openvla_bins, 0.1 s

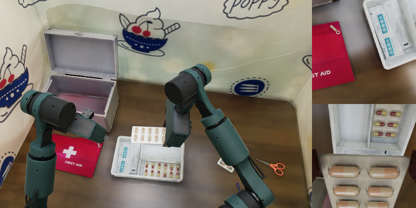R 32 90 850, -24 55 80, -3 82 -57, 58. L -187 88 833, 23 33 92, 90 29 -33, 79. Camera 924, 0 -58 -82

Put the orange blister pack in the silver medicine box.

128 128 128 128 128 128 153 145 123 127 132 145 155 235
